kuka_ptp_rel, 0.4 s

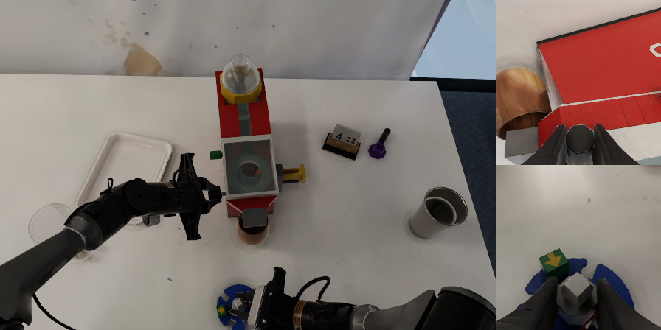R joints 48 96 -12 -26 -48 5, 134 -10 54, 22 81 -55, 96 -27 0, 26. L joints -29 91 -56 -46 26 -81, 334 52 147, 41 -54 -74, 90 11 42, 19. Camera -5 -18 854, 50 0 -86, 2 -100 1

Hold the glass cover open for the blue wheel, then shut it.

R: PTP_REL {A1 -0.68, A2 -9.57, A3 -2.17, A4 -6.81, A5 10.29, A6 8.57}
R: GRIP(15.8)
L: PTP_REL {A1 -0.40, A2 -1.90, A3 -1.49, A4 4.90, A5 2.29, A6 -5.63}
L: GRIP(13.0)
